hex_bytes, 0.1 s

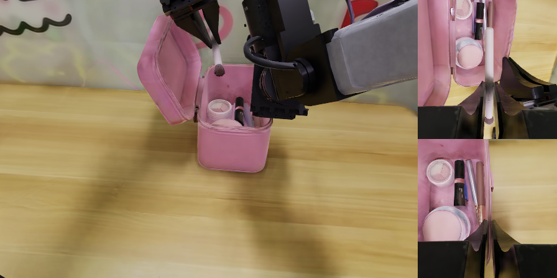R 107 352 470, 9 57 82, 99 0 -11, 5. L 6 243 497, 37 84 40, 91 -42 3, 9. Camera 458, 1 67 74, 100 -1 0

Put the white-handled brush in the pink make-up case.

800800800800800800FFF7B182689180981C7F3FFF
